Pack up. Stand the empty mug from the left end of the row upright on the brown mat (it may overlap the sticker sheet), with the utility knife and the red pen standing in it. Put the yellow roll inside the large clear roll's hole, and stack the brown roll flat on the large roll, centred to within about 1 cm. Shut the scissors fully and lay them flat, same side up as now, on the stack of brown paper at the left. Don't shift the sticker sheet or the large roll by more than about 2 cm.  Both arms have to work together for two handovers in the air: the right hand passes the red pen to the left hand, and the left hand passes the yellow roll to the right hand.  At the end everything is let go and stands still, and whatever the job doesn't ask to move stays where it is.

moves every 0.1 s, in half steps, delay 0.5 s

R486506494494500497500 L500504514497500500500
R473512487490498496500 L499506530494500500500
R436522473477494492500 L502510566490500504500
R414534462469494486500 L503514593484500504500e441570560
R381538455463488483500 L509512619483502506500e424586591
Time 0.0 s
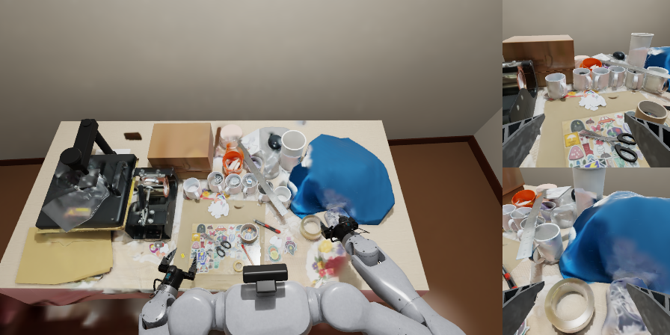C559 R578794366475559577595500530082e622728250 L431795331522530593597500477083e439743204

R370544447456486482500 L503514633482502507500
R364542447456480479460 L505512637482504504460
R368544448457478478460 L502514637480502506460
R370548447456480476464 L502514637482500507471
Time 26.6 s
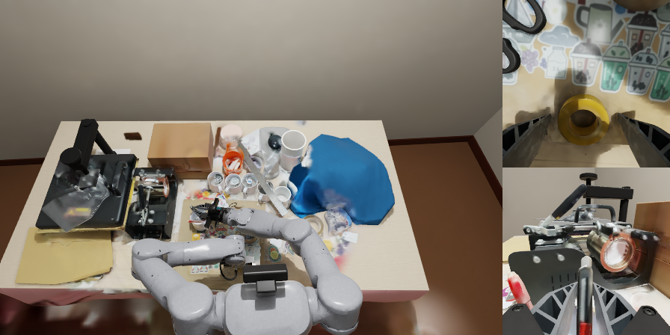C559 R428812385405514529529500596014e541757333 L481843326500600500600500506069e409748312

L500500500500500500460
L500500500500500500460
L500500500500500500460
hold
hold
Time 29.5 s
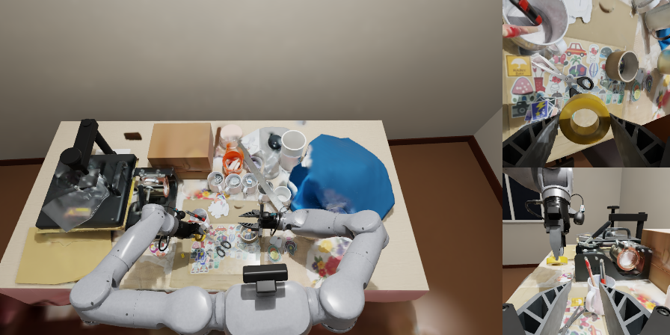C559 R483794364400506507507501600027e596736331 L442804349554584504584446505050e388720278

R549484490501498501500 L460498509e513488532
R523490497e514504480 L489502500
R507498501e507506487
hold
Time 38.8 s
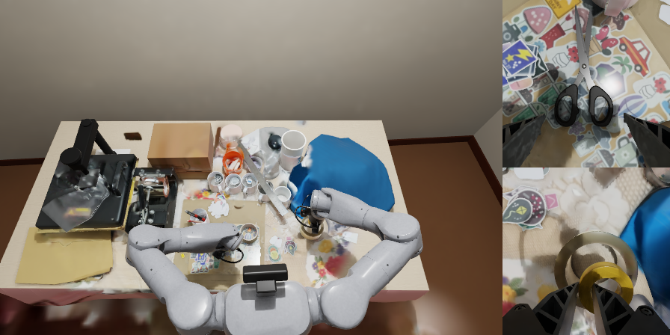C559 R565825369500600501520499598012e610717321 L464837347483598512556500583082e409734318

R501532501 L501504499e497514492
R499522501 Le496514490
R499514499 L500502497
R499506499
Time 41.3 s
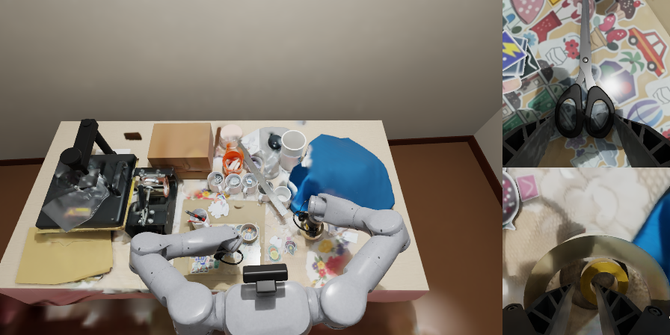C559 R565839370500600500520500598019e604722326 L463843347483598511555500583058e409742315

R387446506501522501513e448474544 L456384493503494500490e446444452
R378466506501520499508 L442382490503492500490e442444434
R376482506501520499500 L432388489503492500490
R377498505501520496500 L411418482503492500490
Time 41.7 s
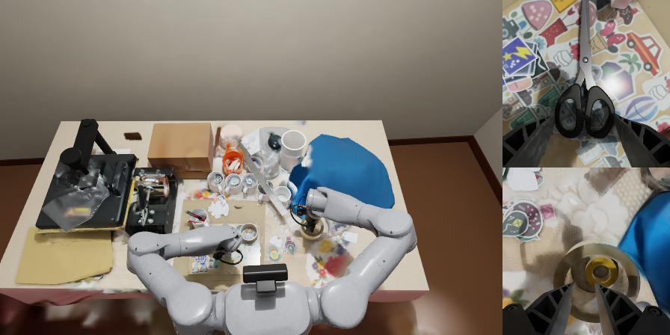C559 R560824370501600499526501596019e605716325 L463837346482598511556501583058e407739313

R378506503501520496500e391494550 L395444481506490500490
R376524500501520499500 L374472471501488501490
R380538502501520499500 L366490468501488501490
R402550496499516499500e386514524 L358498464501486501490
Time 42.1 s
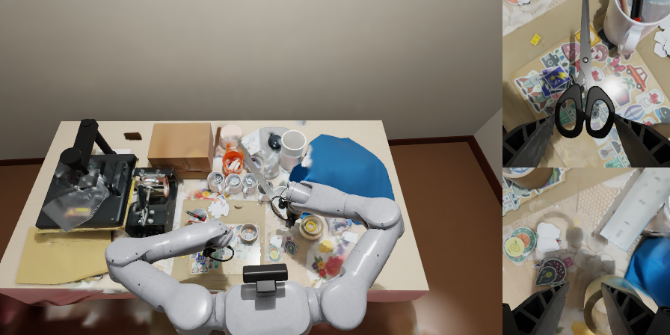C559 R537814370499600499544501590031e595712333 L453816343481598510553502585058e397728303

R422554496501512499500e398514515 L357498462501486501490
R462542502503504497500 L358498467501486501490
R480530497500500497500 L361498469501488501490
R496516499 L360498479501488501490e513472445
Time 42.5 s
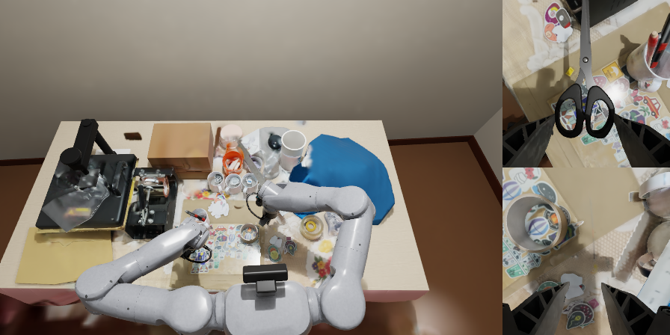C559 R513816372500600500560500580032e575711342 L432806338480598510549501587058e388721280

R499506499e480484500 L360498488501486501490e508470469
Re482476499 L354500491499486504490
R503496506 L353500495500488503490
R503498503 L352498499501488501490
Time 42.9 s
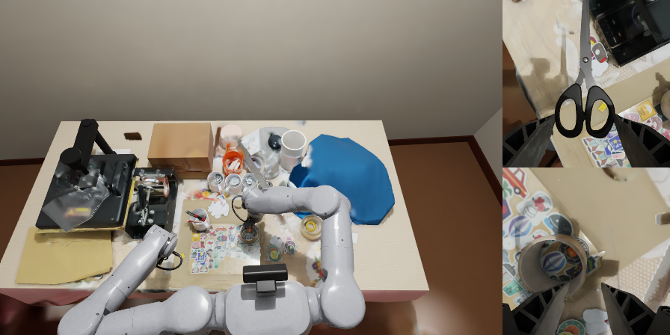C559 R499825372500600500566500575032e558714346 L404806331480597509544501590058e388718257

L352498499500488503490
Re486482497 L361510503501488504490
Re480480497 L370524506503490503490
R500496503 L391558502500492500490
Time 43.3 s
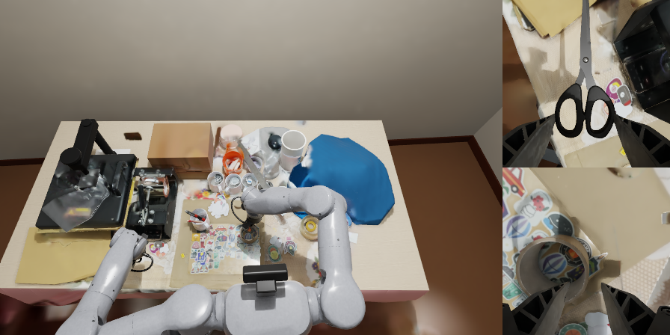C559 R499827371500600500566500575032e555713346 L377806329478597509538500593058e389715251

L404584500499490501490
L422602499497492503490
L431604499497494503490
Re483482497 L448588499
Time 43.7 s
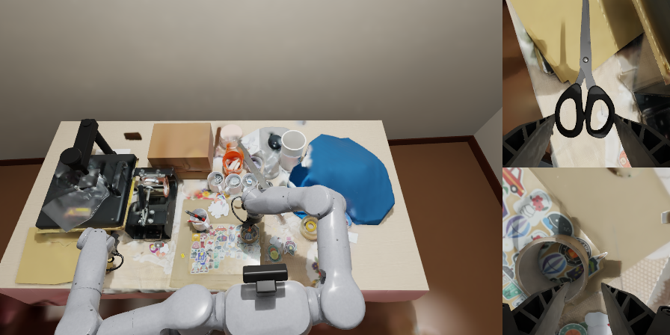C559 R499827371500600500566500575032e554712345 L348807330476597508532500595058e388716256

Re480482497 L456572499e521572569
L473550499e520562545
L487540496
L493522499
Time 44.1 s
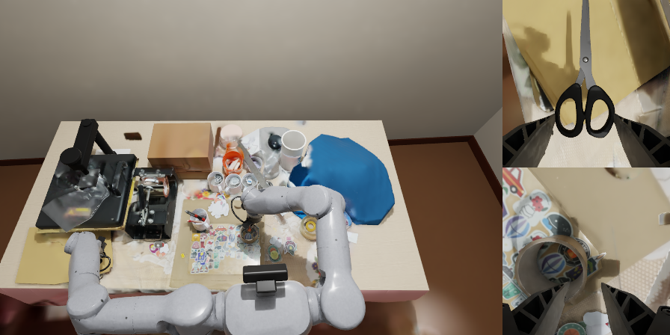C559 R499826372501600500566499575032e553711345 L330824331475597508526499596058e387723272

L496512499
Re486488497 L497504497
Re489488497
hold
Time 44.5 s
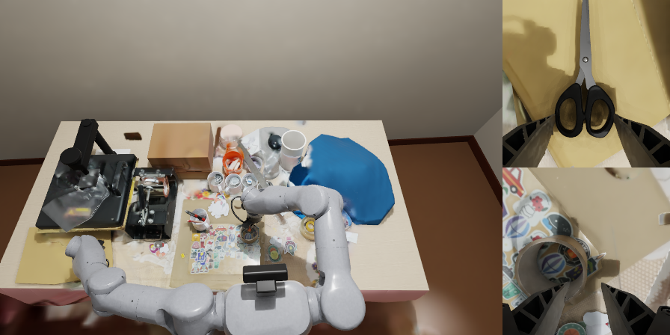C559 R499826372501600500566499575032e551709345 L323837332475597507526500597058e390734285

hold
hold
hold
hold
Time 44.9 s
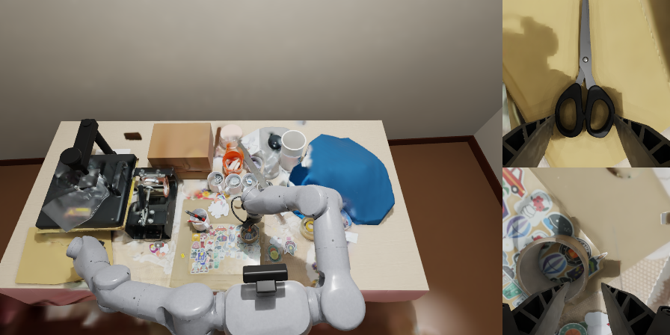C559 R499826371500600500566500575032e550708345 L322840332475597507525500597058e392737287

R499506501
R499510501
R499524501
R497534503
R499540499
R499540499
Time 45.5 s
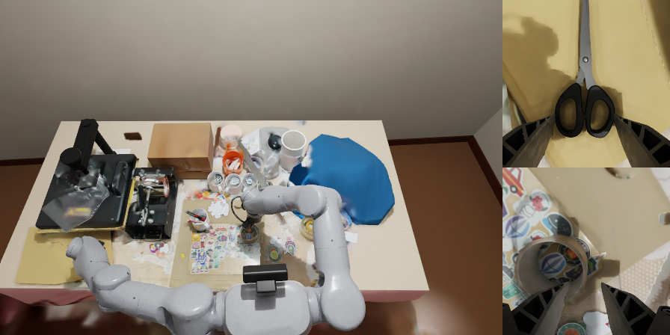C559 R499827372501600500566500575032e549708345 L322840332475597506525500597058e392737287

R500532497
R500522497e484508499
R500510497e487500499
hold
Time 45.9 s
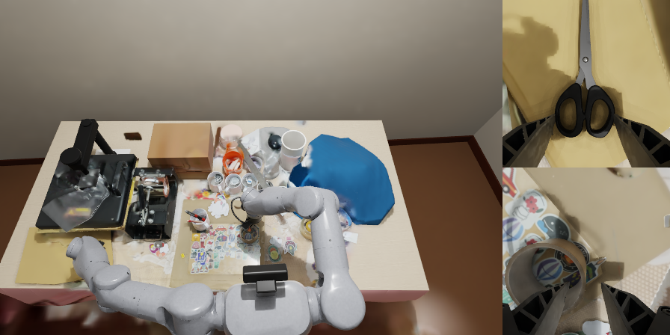C559 R499831372500600500566499575032e548711345 L322840332475597506525500597058e392737287

hold
hold
hold
R500500503500500500468 L500500500500500500516
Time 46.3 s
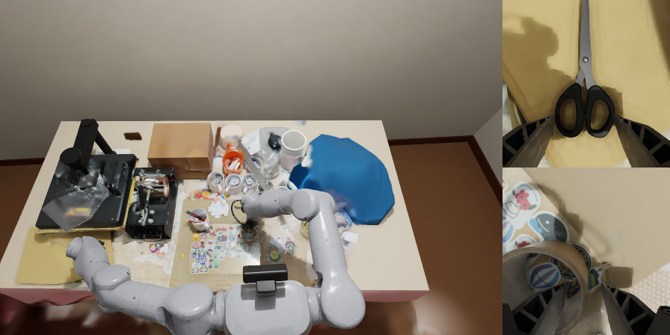C559 R499837372500600500566500575032e546715345 L322840332475597506525500597058e392737287

R501500501500500500468 L500500500500500500516
R500502500500500500482 L500500500500500500513
hold
hold
hold
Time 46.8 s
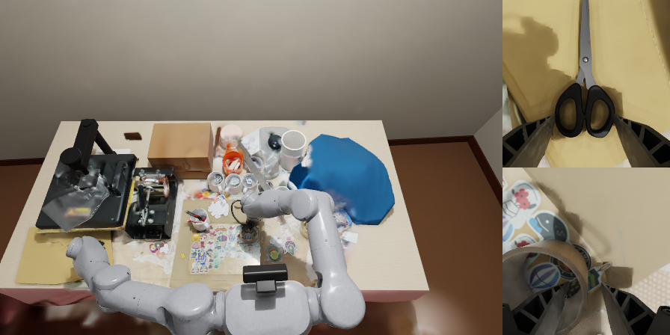C559 R498837372500600500566500575025e545715345 L322840332475597506525500597059e392737287

hold
hold
hold
L501488501
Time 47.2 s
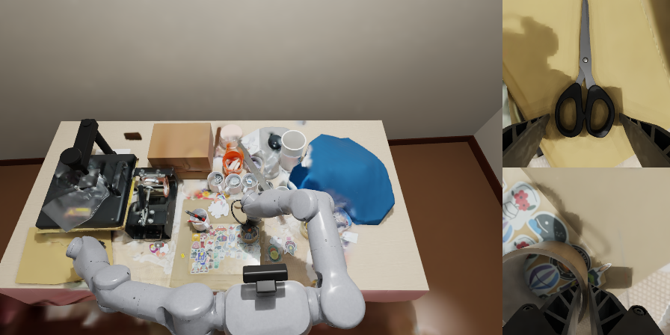C559 R498837372500600500566500575005e545715345 L322840332475597506525500597072e392737287

L501476501
R501498499 L508448500
R501494499 L518426496
R508478497 L530414496
R514462500 L537412497
R541446496 L531434500
R565438491 L521456501
R599446488 L511480503
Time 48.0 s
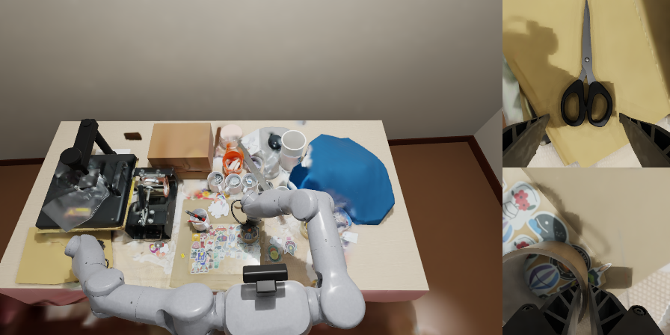C559 R498836372500600500566500575005e545714345 L323833331474597505525502597072e389731281

R620456487 L503490503
R631472487 L500496503
R629480495
R627486508
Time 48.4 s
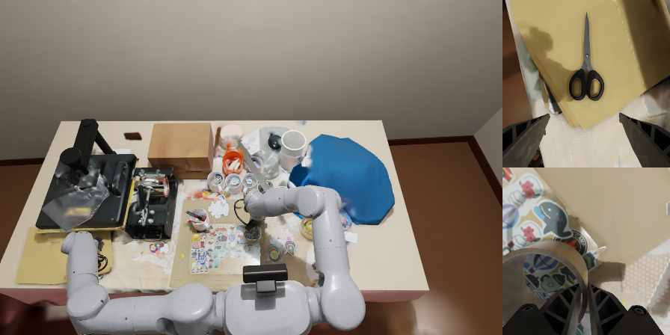C559 R504829370501600500566500575005e551707344 L329819329475597506525501597072e387721269

R627488519
R626486535
R625484545
R615482552e556502471
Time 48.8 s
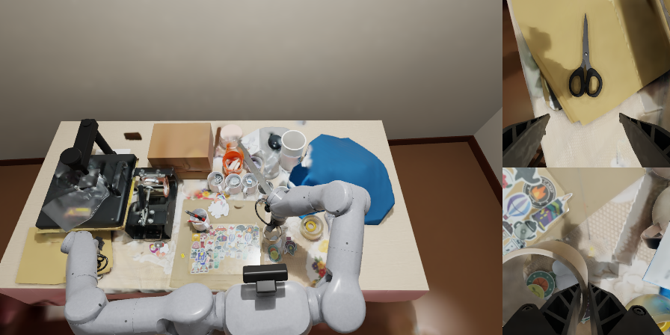C559 R528823367501600500565499576005e568697341 L330817329475597506526501597072e387720268

R603482549e545506477
R572486535
R548490525
R518494513
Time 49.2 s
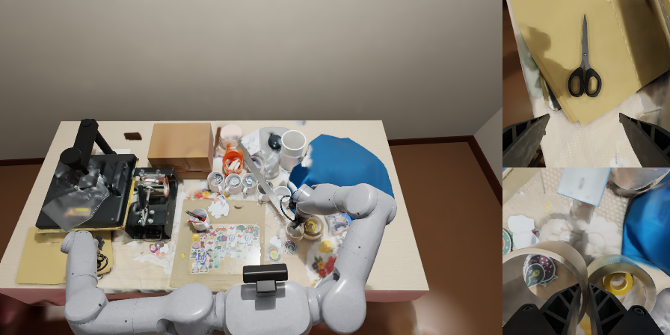C559 R553821371501600499565500576005e583694335 L330817330475597506526500597072e387720268

R507496507
R499496501
R499496501
hold
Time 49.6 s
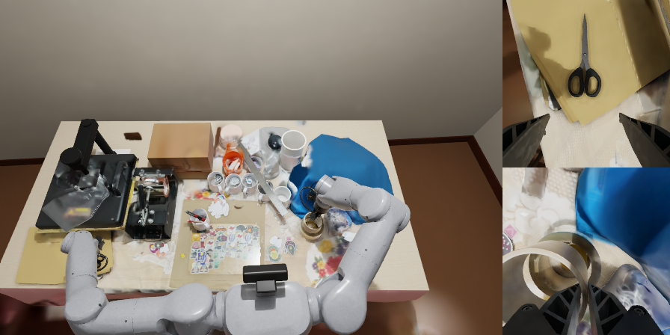C559 R571818379501600500566500575005e591695332 L330817330475597506526500597072e387720268

hold
R499504501
R497510500
R496522499
R496530499
R497530497
R496526499
R497516500
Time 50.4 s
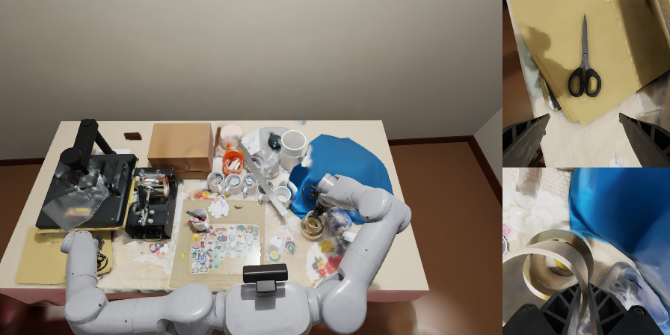C559 R573818380501600500566500575005e591695332 L330817330475597506525500597072e387720268

R497510500
R499504501
hold
hold
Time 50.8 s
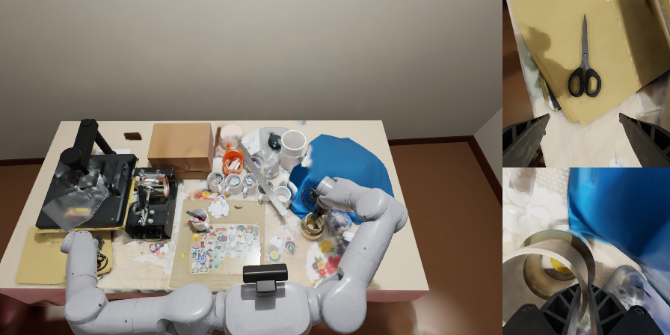C559 R573823380501600500566500575005e590698333 L330817330475597506525500597072e387720268

hold
hold
R497500500500500500526
R497500500500500500526
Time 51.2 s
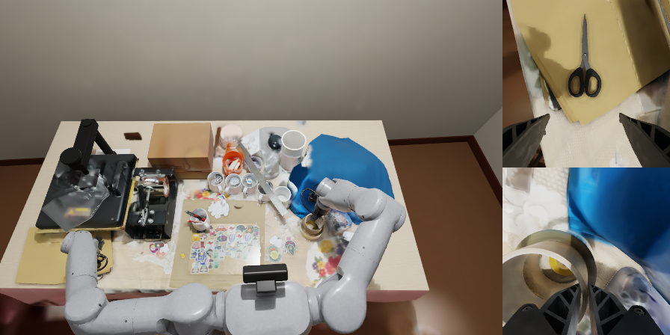C559 R573825380501600500566500575005e590699334 L330817330475597506525500597072e387720268

R500502500500500500519
hold
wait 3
R500500500
hold
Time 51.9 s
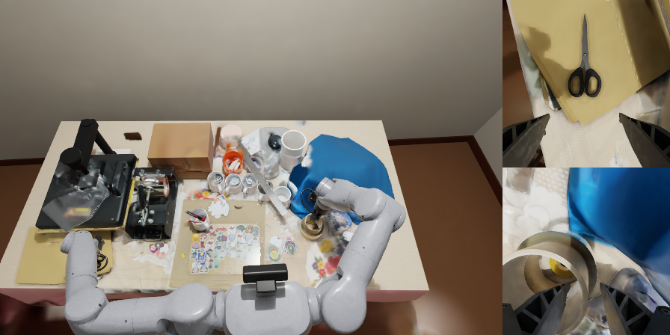C559 R572825380500600500566500575029e590699334 L330817330475597506525500597072e387720268

R500484500
R500472500
R504444499
R510424493
R514416491
R517418489
R516438490
R510458496
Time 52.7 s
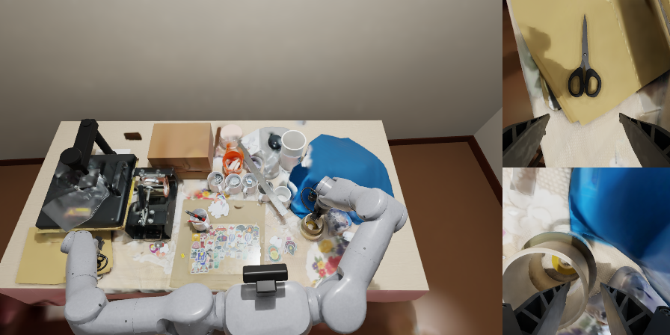C559 R572821379500600500566500575030e591696332 L330817330475597506525500597072e387720268

R506482494
R503494497
hold
hold
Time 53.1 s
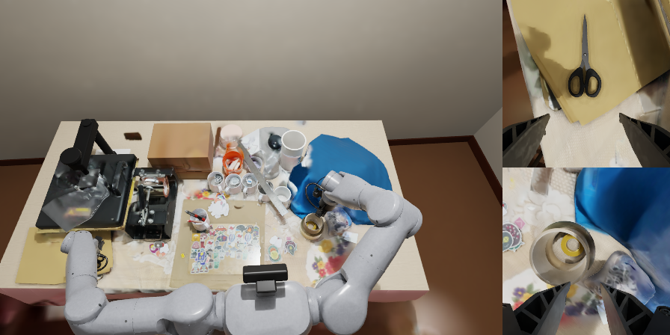C559 R575806377501600500566500575030e594687326 L330817330475597506525500597072e387720268

hold
hold
hold
hold
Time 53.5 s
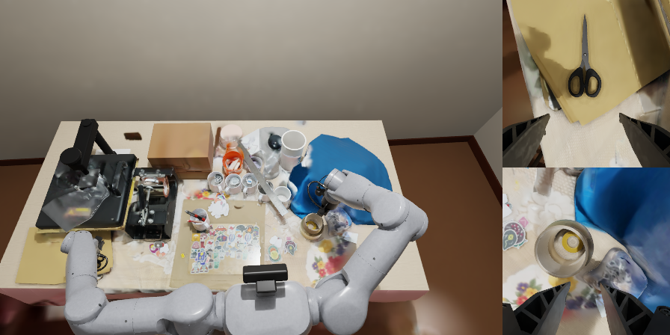C559 R576803377500600500566500575030e595684323 L330817330475597506525500597072e387720268

hold
hold
hold
hold
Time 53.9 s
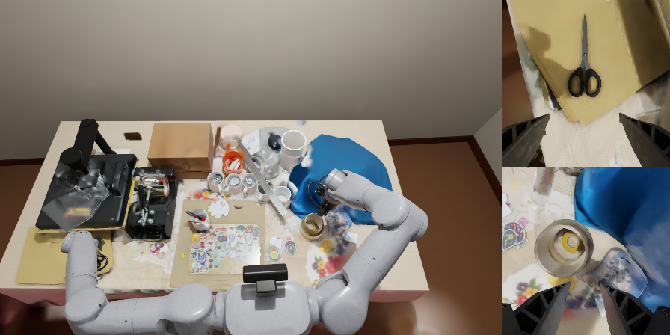C559 R576802376500600500566500575030e595684323 L330817330475597506525500597072e387720268

hold
hold
hold
hold
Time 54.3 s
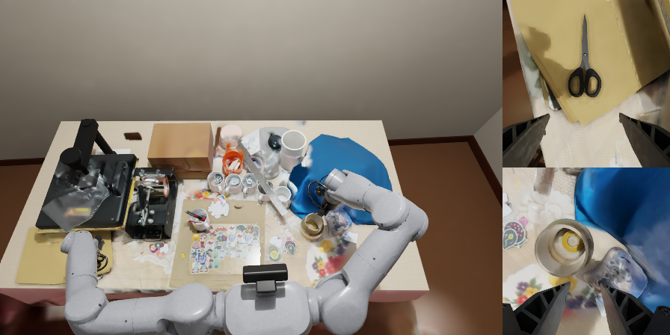C559 R576802376500600500566500575030e595684323 L330817330475597506525500597072e387720268

done
